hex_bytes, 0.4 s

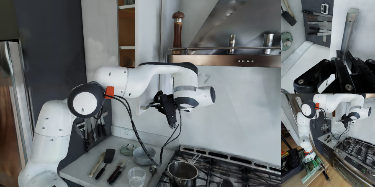R 66 287 948, -68 33 66, -34 -93 12, 15. Camera 823, 0 23 97, 100 0 0

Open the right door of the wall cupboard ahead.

7EF7F17DF7F3809803FFF
